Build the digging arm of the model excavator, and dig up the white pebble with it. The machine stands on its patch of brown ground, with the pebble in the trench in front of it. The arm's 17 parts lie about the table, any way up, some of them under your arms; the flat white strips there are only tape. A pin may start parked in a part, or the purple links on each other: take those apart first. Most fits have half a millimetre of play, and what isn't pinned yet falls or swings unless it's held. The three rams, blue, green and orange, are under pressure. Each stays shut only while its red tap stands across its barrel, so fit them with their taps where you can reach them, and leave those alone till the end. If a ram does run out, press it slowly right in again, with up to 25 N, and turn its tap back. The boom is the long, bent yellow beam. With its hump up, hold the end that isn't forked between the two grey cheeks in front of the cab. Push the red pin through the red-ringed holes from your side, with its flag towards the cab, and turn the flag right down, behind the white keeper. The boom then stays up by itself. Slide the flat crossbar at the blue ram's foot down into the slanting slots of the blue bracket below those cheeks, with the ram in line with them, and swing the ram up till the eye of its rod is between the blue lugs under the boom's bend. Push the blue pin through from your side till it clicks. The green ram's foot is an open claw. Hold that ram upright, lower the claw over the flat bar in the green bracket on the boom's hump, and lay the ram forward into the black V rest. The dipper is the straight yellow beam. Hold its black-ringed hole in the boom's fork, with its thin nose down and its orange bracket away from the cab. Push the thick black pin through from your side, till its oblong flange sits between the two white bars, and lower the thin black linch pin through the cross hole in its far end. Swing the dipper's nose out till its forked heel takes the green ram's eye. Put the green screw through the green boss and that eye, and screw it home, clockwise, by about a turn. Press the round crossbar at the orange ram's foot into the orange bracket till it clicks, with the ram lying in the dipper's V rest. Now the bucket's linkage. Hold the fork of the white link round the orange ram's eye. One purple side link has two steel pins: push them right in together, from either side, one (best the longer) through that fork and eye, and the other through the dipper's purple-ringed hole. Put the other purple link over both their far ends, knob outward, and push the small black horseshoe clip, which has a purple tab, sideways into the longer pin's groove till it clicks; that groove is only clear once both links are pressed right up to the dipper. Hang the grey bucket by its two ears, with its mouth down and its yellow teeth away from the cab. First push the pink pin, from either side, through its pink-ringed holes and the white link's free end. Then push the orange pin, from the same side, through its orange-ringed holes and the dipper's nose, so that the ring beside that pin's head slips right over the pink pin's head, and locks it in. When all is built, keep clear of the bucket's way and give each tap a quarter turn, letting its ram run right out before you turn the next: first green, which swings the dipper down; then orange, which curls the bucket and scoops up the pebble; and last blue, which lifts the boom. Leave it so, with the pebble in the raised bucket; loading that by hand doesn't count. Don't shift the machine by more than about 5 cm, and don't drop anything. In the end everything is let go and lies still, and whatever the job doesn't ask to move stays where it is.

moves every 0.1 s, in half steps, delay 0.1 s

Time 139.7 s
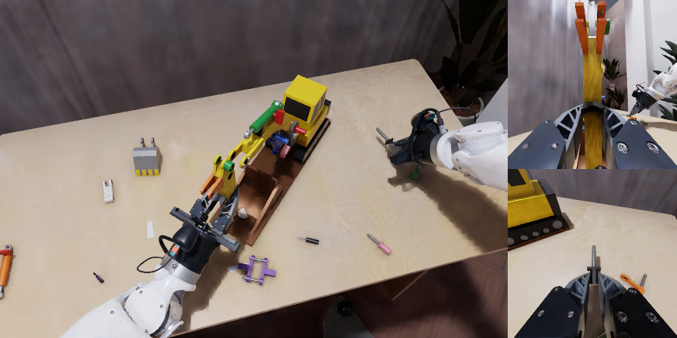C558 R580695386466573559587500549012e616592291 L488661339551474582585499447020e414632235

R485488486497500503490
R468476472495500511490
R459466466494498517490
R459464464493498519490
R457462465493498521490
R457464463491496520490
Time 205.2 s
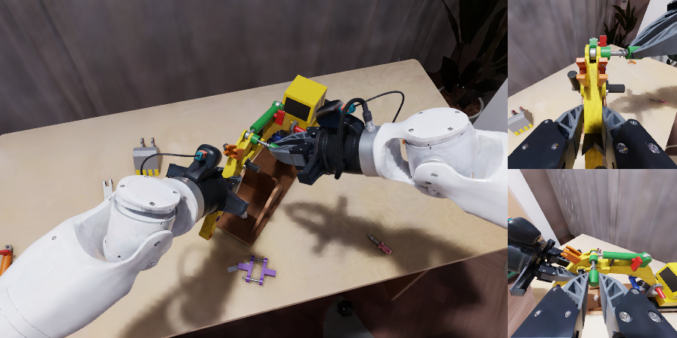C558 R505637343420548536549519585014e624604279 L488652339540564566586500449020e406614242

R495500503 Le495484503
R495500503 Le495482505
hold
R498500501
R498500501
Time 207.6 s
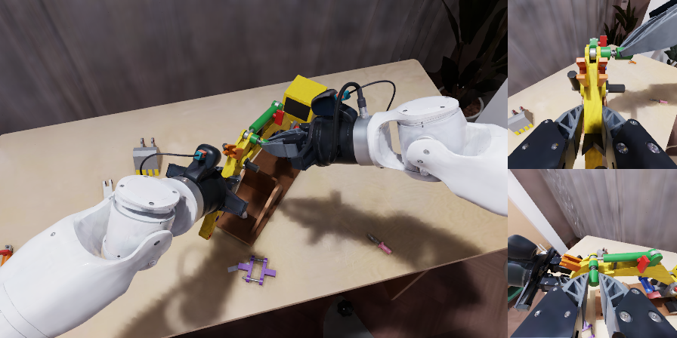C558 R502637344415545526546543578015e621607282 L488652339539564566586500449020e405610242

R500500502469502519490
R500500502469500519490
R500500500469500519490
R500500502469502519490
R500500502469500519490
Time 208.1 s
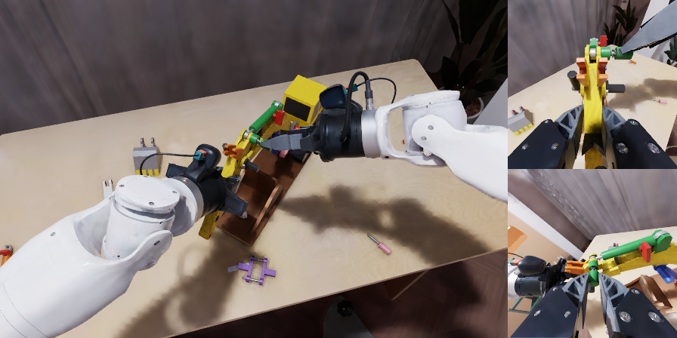C558 R501637344408536516538568563015e620609282 L488652339539564566586500449020e405610242

R500500502469500519490
R500500502468502521490
R500500500468502521490
R502500500467500519490
R502500500467500519490
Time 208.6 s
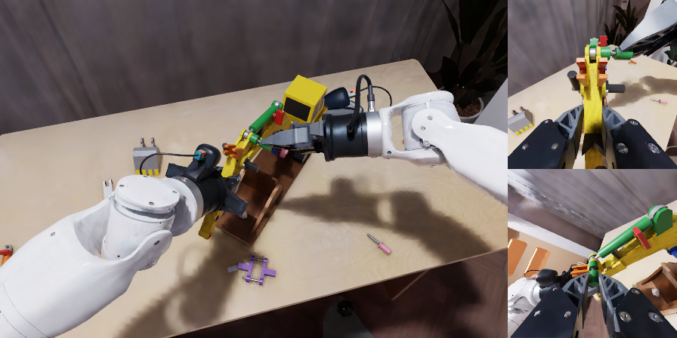C558 R501637344402521507522591536015e618612283 L488652339539564566586500449020e405610242

R500500502469502519490
R500500502469502519490
R500500500469500519490
R502500500468500521490
R502500500468500521490
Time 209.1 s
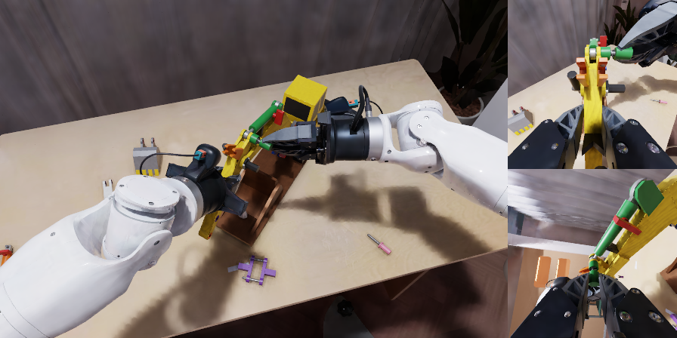C558 R501637344400506504506599511015e615616284 L488652339539564566586500449020e405610242

R500500502481500512490
hold
hold
hold
R502500500500502500514 L500500500500500500514
R502500500500502500514 L500500500500500500514
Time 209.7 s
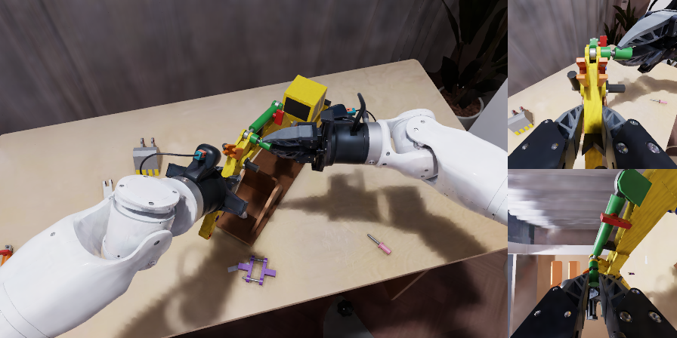C558 R501636345400499503499600499016e614618284 L488652339539564566586500449021e405610242

R502500499500500500510 L500500498500500500511
hold
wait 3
R525502500500500500506 L495488486
R548502499500500500506 L486474474
R542502496509506498500 L476460463
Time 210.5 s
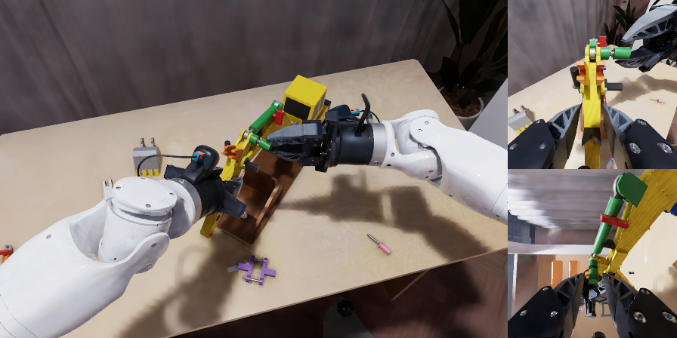C558 R506636344400499503499600499032e616616282 L486650336540564566586499449032e403608239

R525502491517510496500 L471454456
R509500488511504498500 L482470473
R505498489515508497500 L484468474
R503498488524514493500 L480456464
R501498486517508496500 L481460475
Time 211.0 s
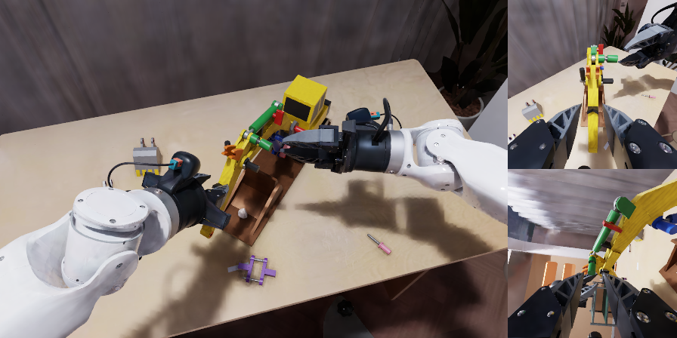C558 R510637343401501512503599514032e621613278 L481641328539564566586499449032e400603231

R501498486522508495500 L495454488500500498500
R503500488529514492500 L503444495499500496500
R501498488517506496500 L501458502
R499500485517506496500 L499468504
R502500490527512492500 L500466502501502504500
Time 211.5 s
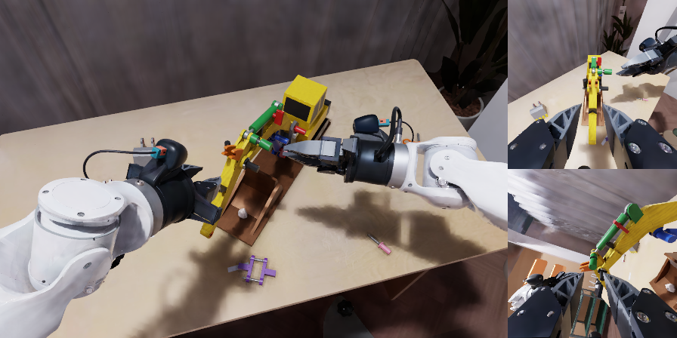C558 R510637341402503521510594533032e626610273 L480631326540563566586498449032e398599228

R499500487516506493500 L501472506
R498500489518506494500 L503490505
R502500492529512490500 Le498486501
R501500486529512488500 Le498484500
R499502485529510488500
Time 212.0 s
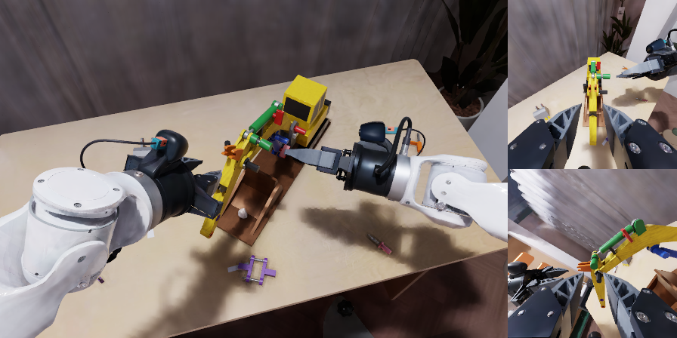C558 R511636339406505533523581554032e629606269 L480627326540563566586500449032e398597229

R501502488531510489500
R500502490531510489500
R500502490530510487500
R500502492530510487500
R499500494530508487500
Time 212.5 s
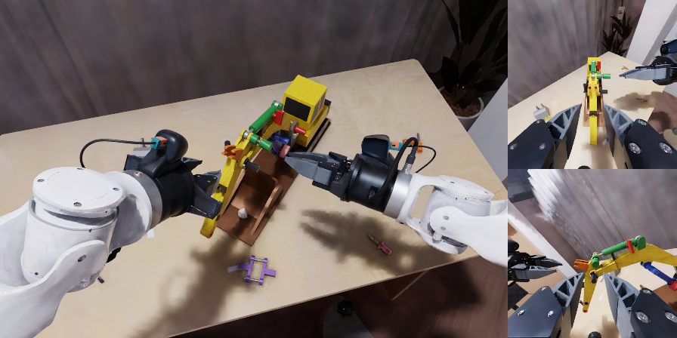C558 R511637337410504542536560571032e630603267 L480627326540564566586500449032e398596229

R501502494530508487500
R500500498530508487500 Le498486500
R500502500530508487500 Le499484498
R499500506527506488500
R498502508521504491500
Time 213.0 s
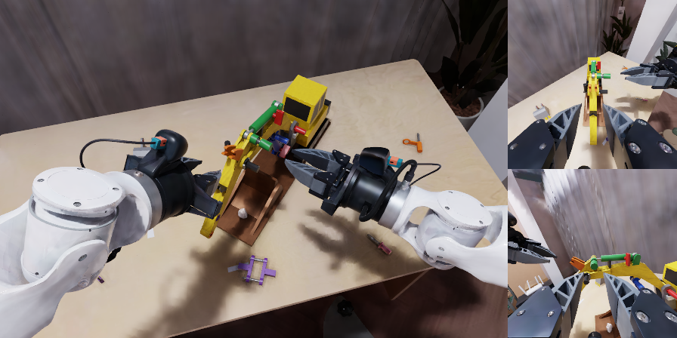C558 R512637338414503550548531582032e630604267 L480627326540564566586500449032e398594229

R496500509514504495500
R491500510
R488498509
R488498509502500499500
R492498508
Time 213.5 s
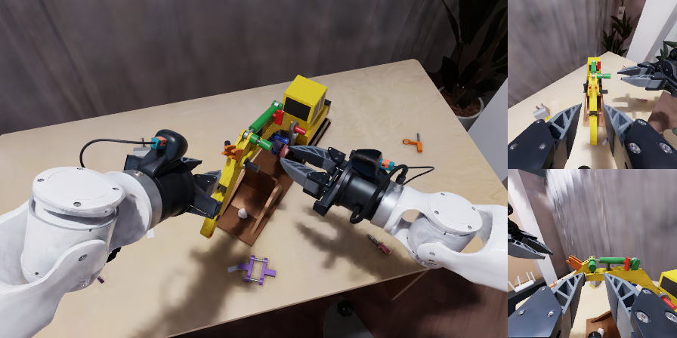C558 R510637339415502552551523583032e629606268 L480627326540564566586500449032e398594229

R497496505538500478500
R500496502576500456500
R498500500582498449500
R496500499580498449500 Le499486498
R498496501581500451500 Le499486498
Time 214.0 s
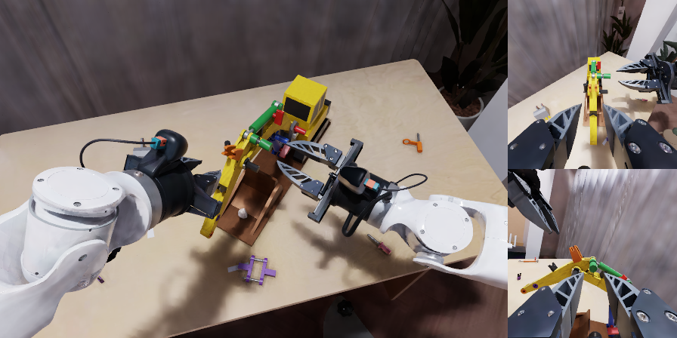C558 R509637340415502552547461579032e628607269 L480627326540564566586500449032e398594229

R498498500581498451500e499512498
R500500500581498451500e499512496
R503500503581500451500
R500502502582500449500
R500500502582498449500
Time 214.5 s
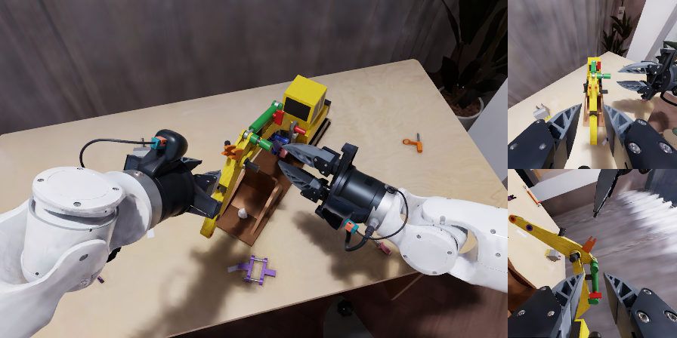C558 R509637340415502553505401512032e628608269 L480627326540564566586500449032e398592229

R500498500581498451500
R500500502582500449500
R500502502582500449500
R501498502582498449500
R501500502582498449500
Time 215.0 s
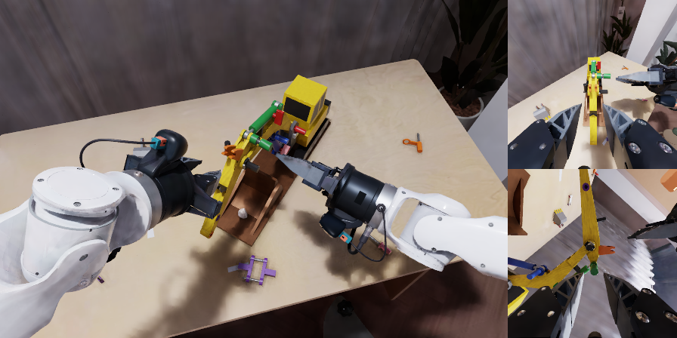C558 R509637340415502552461431439032e628608270 L480627326540564566586500449032e398592229

R501498502582498449500
R501500502582500449500
R501498502584500450500 Le500488500
R500500500582498449500 Le500486498
R501500502582498449500
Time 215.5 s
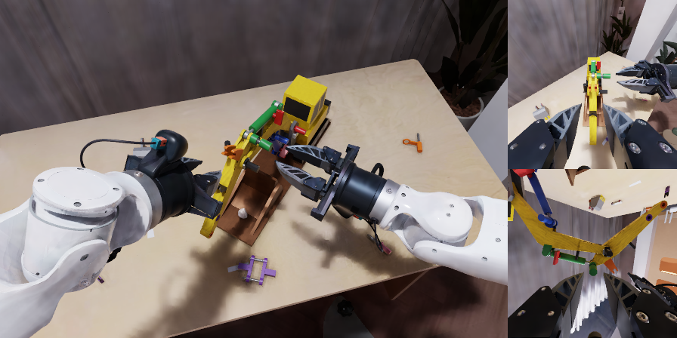C558 R509637340415501552448509415032e628606271 L480627326540564566586500449032e398591229

R501500502582500449500
R501500502582500449500
R500498500545498474500
R500498502507500496500e501506494
hold
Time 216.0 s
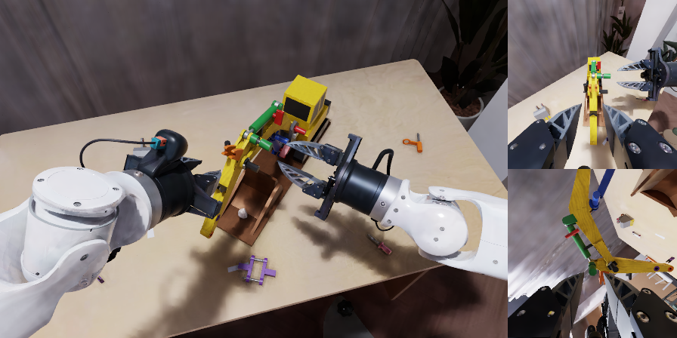C558 R509637340415501552464571440032e628605271 L480627326540564566586500449032e398590229

hold
hold
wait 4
R488496505502500500500
R477494509
R484494508501500502500
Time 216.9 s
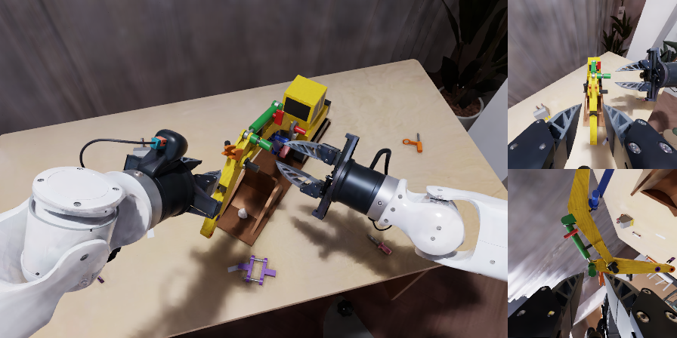C558 R507637341415501552464571439032e627608271 L480627326540564566586500449032e398590229

R488496509
R487498511
R487496511
R489496510
R492498506
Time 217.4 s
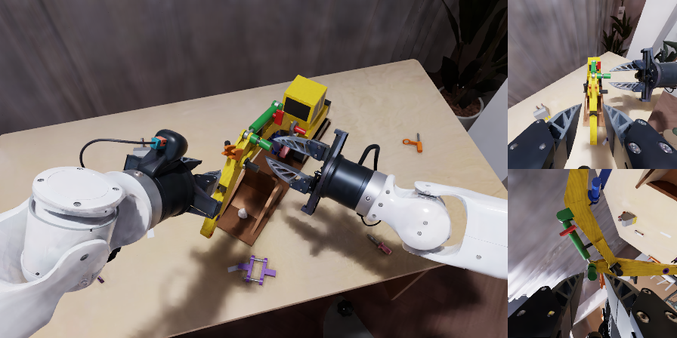C558 R503636343415500552463571440032e625610274 L480627326540564566586500449032e398590229

R492498508
R491498510
R492498508
R497498505
R499498504e498492508
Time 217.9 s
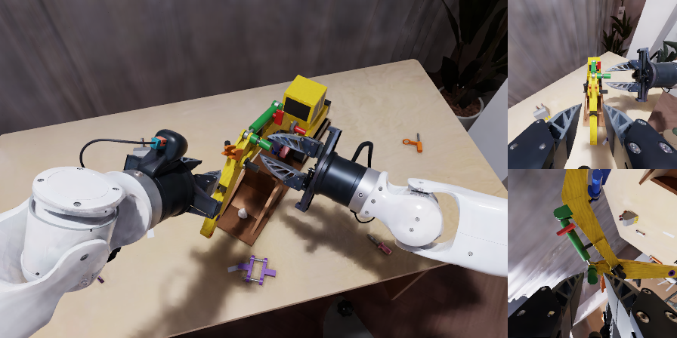C558 R501636344415500552463571440032e623612275 L480627326540564566586500449032e398590229

R501498504502502500468e498492508
R503500503502502500468
R503502503500500500483
R501502502500500500487
R501502502500500500487
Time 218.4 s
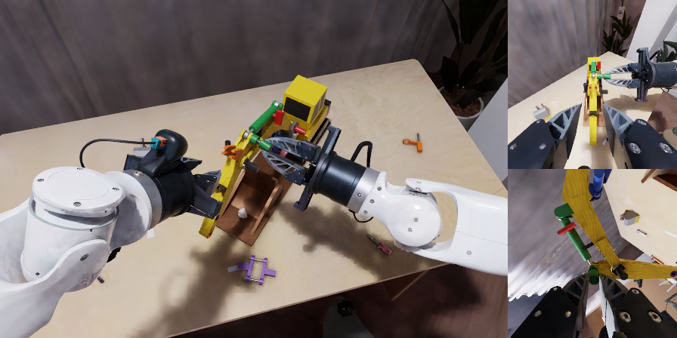C558 R501636344415499553463571440014e623611276 L480627326540564566586500449032e398590229

R501500502500500500487
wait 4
R502502500462500524490
R500500502423500546490
R495502505416500552490
R491500504415500554490
R493502503413500554490
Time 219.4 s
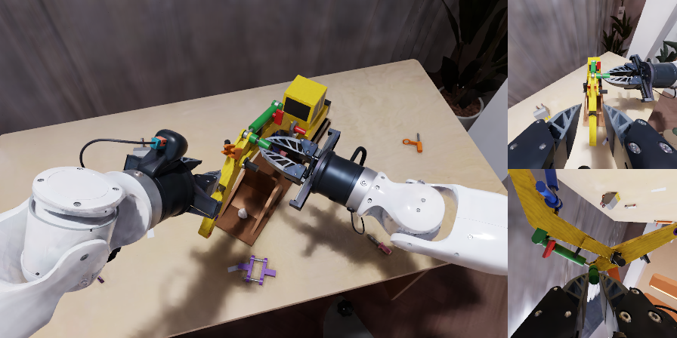C558 R500635345415500553448515416015e623613276 L480627326540564566586500449032e398590229

R496502499416500552490
R497502497416498552490
R497502495413498554490
R497504495413498554490
R495502495415498554490e496528483
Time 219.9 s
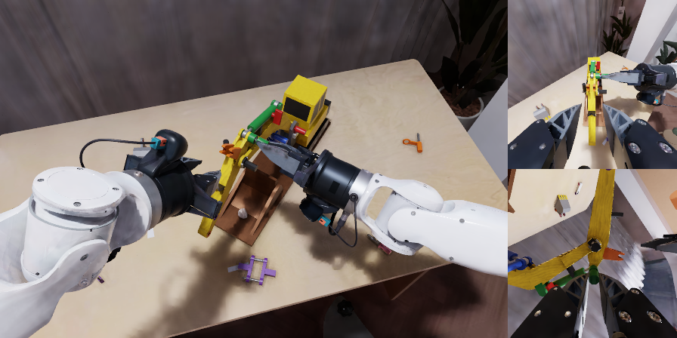C558 R500636346415500553464426443015e622617275 L480627326540564566586500449032e398590229

R493500494415498554490e494530482
R493500494413498554490
R493498494413498554490
R493496494415498554490
R493496494415498554490
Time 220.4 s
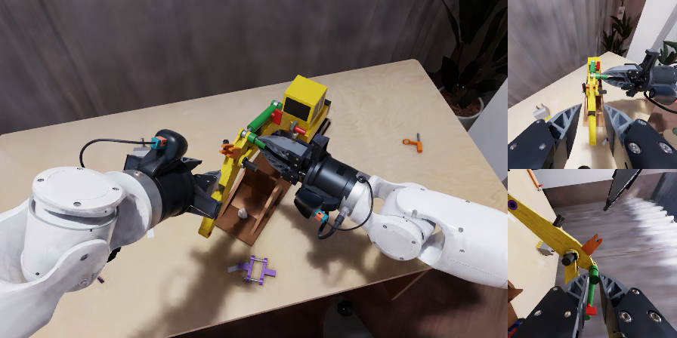C558 R500637347415501553512403521015e621622271 L480627326540564566586500449032e398590229

R494494492415498556490
R493494494415500556490
R493492494417500554490
R495492495417498554490e489530479
R497492495417498556490e487532476
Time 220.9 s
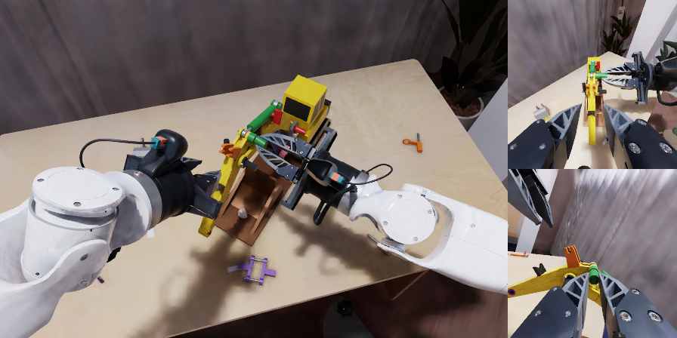C558 R499637346415501553550466580015e619626268 L480627326540564566586500449032e398590229

R499492498415500556490
R494492501415500554490
R491492502417500554490
R496494501417500556490
R503494497415500556490
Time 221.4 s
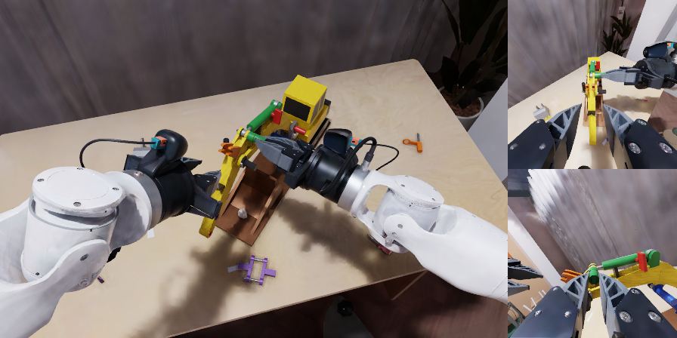C558 R498637346415501553543559568015e616634263 L480627326540564566586500449032e398590229

R500500500500500500490
R500500500500500500490
R500500500474500516490
R502500500492500506490
hold
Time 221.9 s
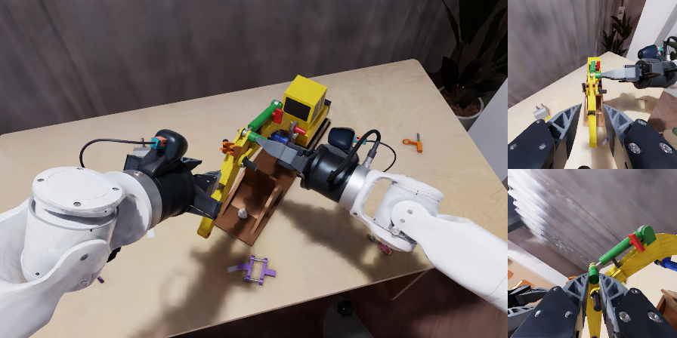C558 R498637346415500553532580550014e614637261 L480627326540564566586500449032e398590229

hold
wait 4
R500498500500500500514
R500498500500500500514
R500498500500500500511
hold
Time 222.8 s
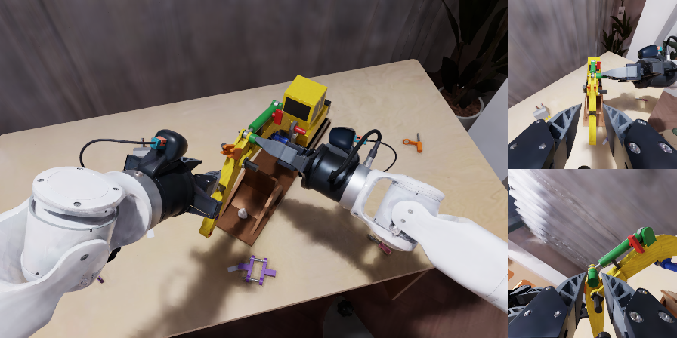C558 R499637346415500553532580551026e614637261 L480627326540564566586500449032e398590229

hold
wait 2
L491510520500492502500
L482522541497486505500
L480530549495486505500
L477530552497488505500
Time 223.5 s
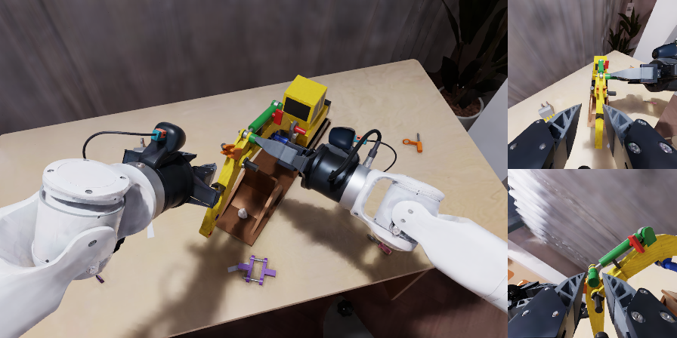C558 R499637346415500553531580551027e614637261 L477629332534565568589501455032e399591233

L472530551497488505500
L469528552495486505500
L465528551495486503500
L464528547495486503500
L458526546495486505500
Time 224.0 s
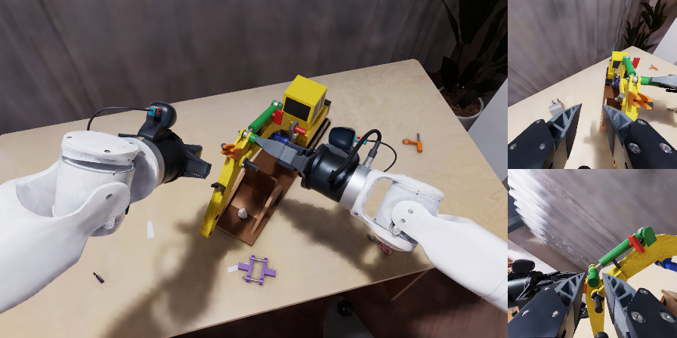C558 R499637346415500553531580551027e614637261 L469636345523569569594503466032e401593242

L457524543495486505500
L452524538495486503500
L449524533495486503500
L444522528495486503500
L441520523495488503500
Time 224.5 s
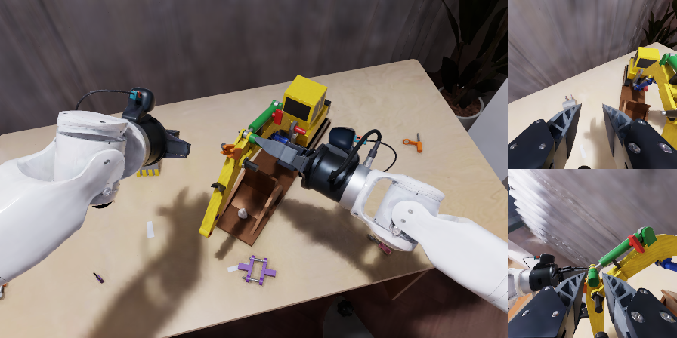C558 R499637346415500553532580551027e614637261 L456642355511572568598505479032e403594246

L439520516495488503500
L438518512494488501500
L435518505494488501500
L430516500496488501500
L434518493496490501500
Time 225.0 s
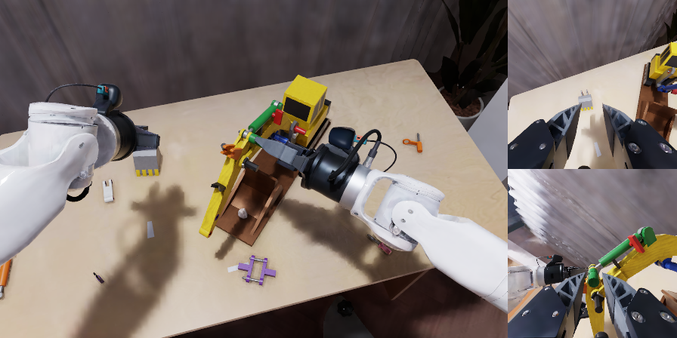C558 R499637346415500553532580551027e614637261 L440646358504575566599505489032e403594245

L433518488494492501500
L436520485494492501500
L432518482496492501500
L438520477496494499500
L437520473496492499500
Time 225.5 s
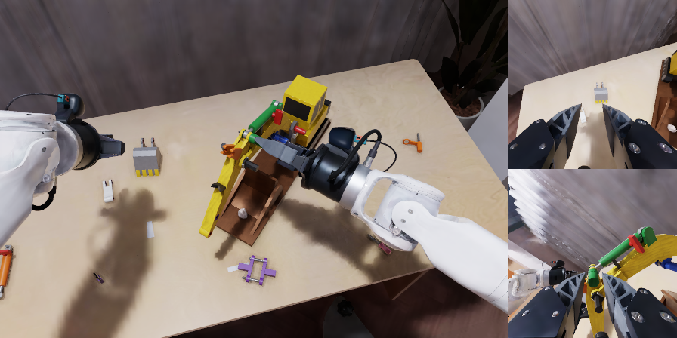C558 R499637346415500553532580551027e614637261 L424650355500578563600504495032e400593240

L439522471496492499500e490490471
L441524470496494499500e492490471
L439522469496496501500
L442522468496496501500
L444526466496494499500
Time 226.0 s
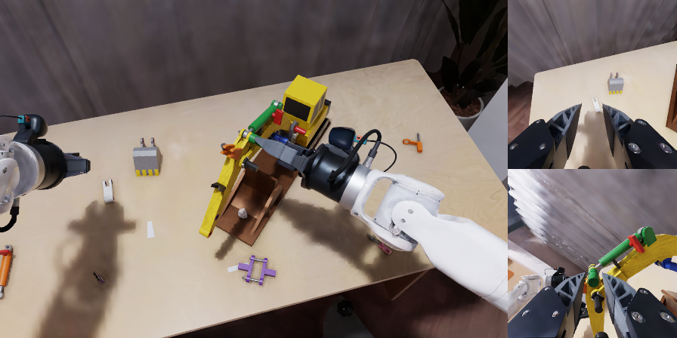C558 R499637346415500553532580551027e614637261 L409656348497580560600503500032e398592232

L447528463496494499500
L447530463
L447530463496496499500
L448532459496496499500
L450532459496496499500
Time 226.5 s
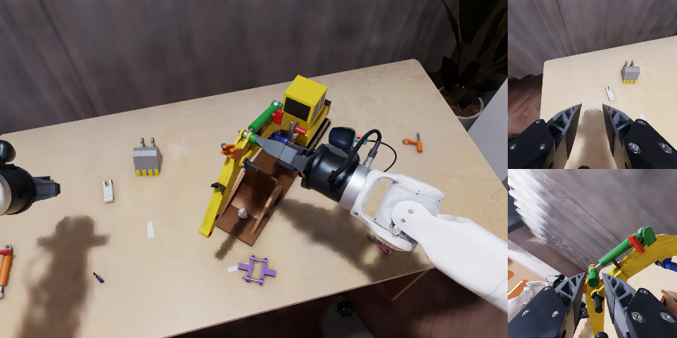C558 R499637346415500553532580551027e614637261 L396662339496581558600502503032e397592224

L452536458
L454534460
L454536458496496499500
L454538458
L456538459
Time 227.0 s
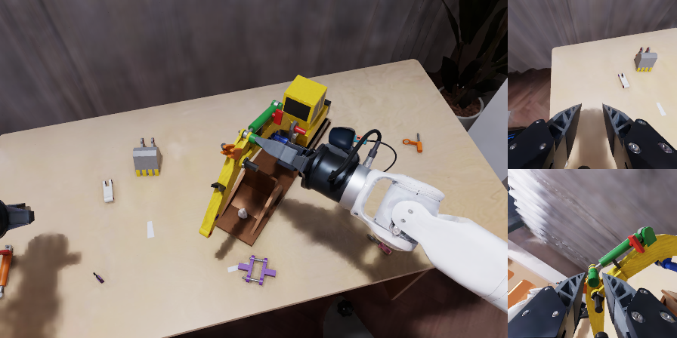C558 R499637346415500553532580551027e614637261 L383671328496582557600501506032e397592218

L457540457496498499500
L459542457
L459542457498496501500
L459544455
L464542461496498499500
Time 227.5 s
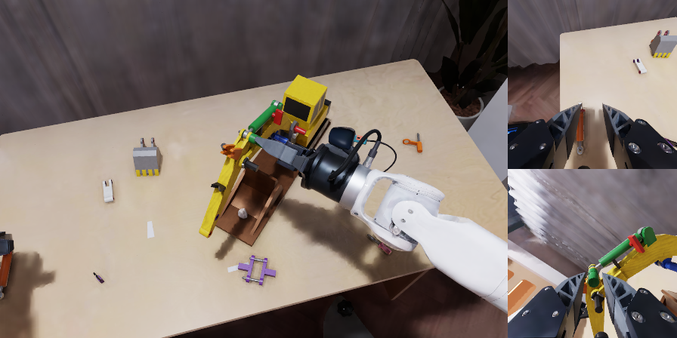C558 R499637346415500553532580551027e614637261 L373681318495583556600501507032e397593214

L477528474
L482522479
L484522480
L481526477
L484520482
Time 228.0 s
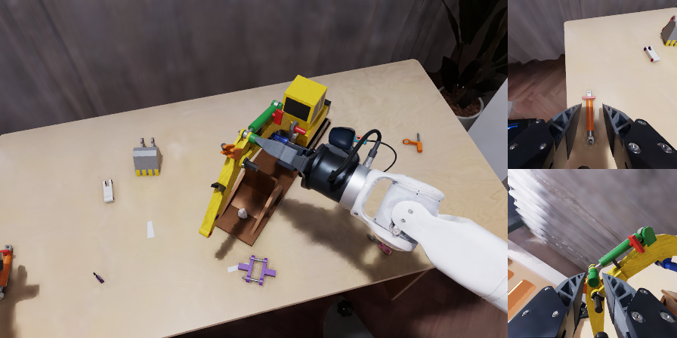C558 R499637346415500553532580551027e614637261 L368687312496584555600500508032e397594214

L491514488
L496514493
L497516497
L496518499
L498516500
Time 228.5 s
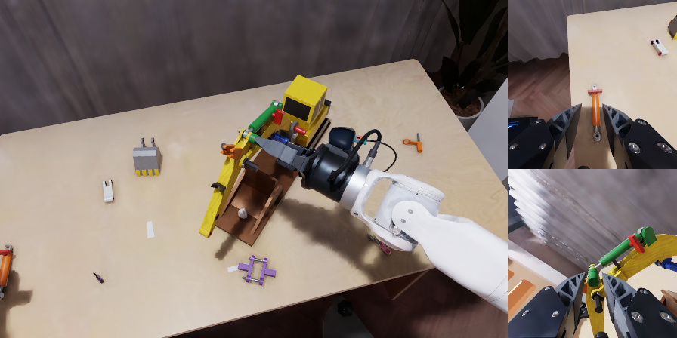C558 R499637346415500553532580551027e614637261 L365690310495584554600500508032e397594214

L498516500
L500512500
L502508500
L502504500
hold
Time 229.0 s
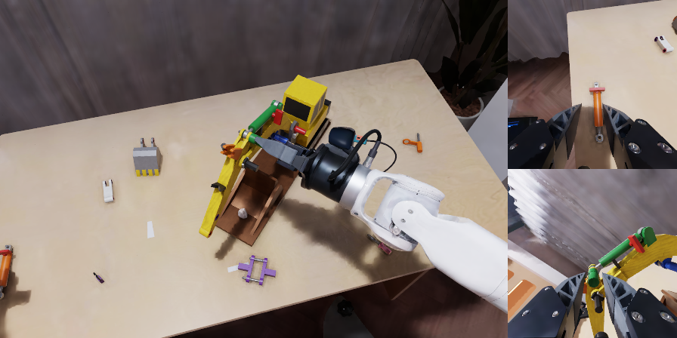C558 R499637346415500553532580551027e614637261 L365693310495584554600501508032e397595216

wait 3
L504512507498498500500
L507520514498496500500
L508528516498494500500
L506532518498494500500
L504530517
L500526516
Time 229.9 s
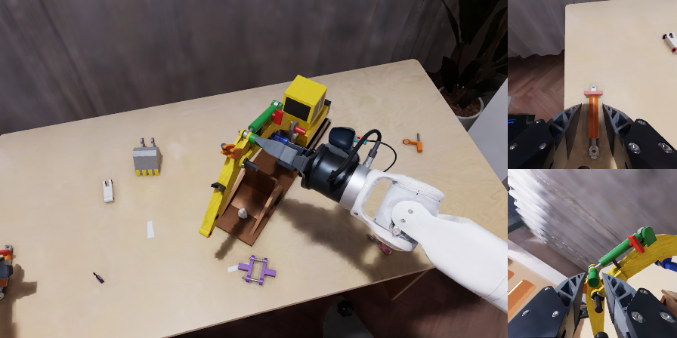C558 R499637346415500553532580551027e614637261 L366698314494585553599500512032e397598221

L497522512
L498516508
L499508504
hold
L500502500500500500468
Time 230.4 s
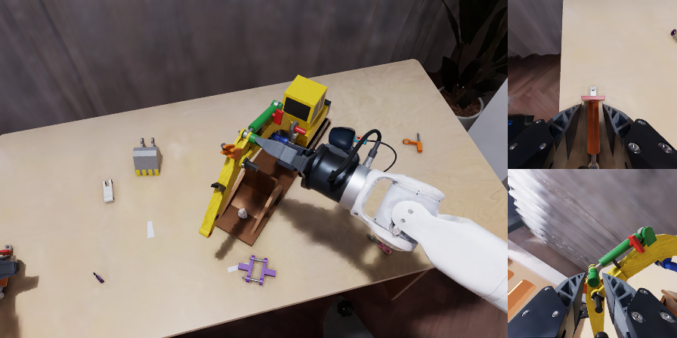C558 R499637346415500553532580551027e614637261 L366702316493585553599500512032e398600225

L500502500500500500467
L502500500500500500482
L502500500500500500485
L502500500500500500485
L502500500500500500485
L505482495
L511464490
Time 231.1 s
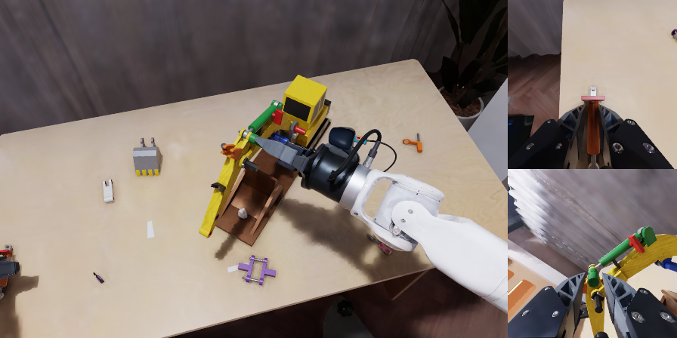C558 R499637346415500553532580551027e614637261 L367702316494585552599500512016e398599224

L509452490
L510448494
L504466499
L500484502
L498496500
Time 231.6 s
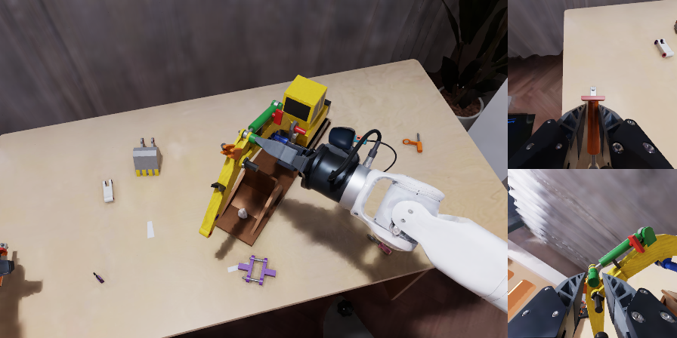C558 R499637346415500553532580551027e615636261 L369694314494585553599500512016e397596218

L496496501
L496496501
L496496501
L496496501
L496496501
L496496501
L498498501
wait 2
R517500490 L522498501499506504490
R534500479 L545500502500514510490
R545502482 L566498507501520513490
R550504487 L570498506501522515490
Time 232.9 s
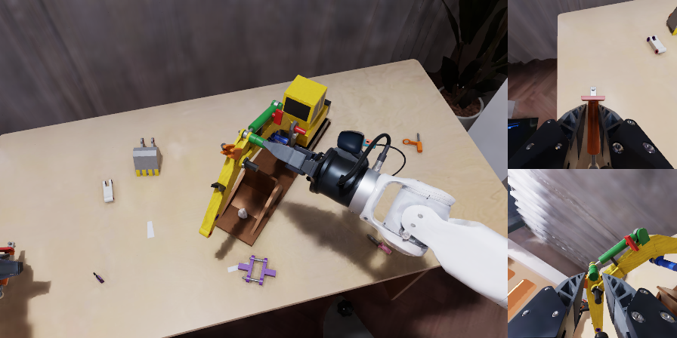C558 R503636344415500552531580551027e618633259 L374693314492584553600506506016e397595216

R553502502499504498500 L572494509504522517490
R554500515497506495500 L571490513506522520490
R546498513500502498500 L570486517507522522490
R539500509503496503500 L567482520509522523490
R523506507 L565480521512520519490
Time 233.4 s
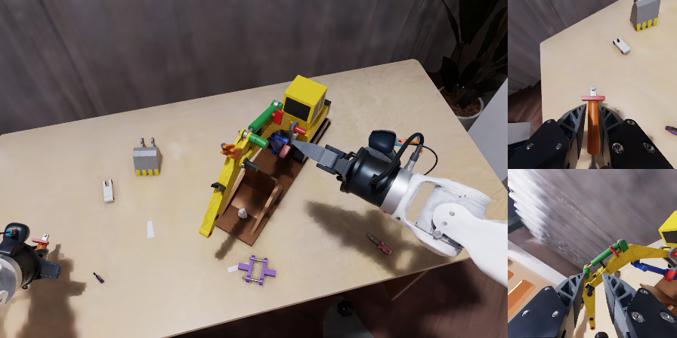C558 R515636344415501553532580550027e626624255 L390690319487579559596526487016e397594214

R511506507 L562478523514518520490
L562476525514516520490
L565474528514514518490
L563472527515514516490
L564472525515514514490
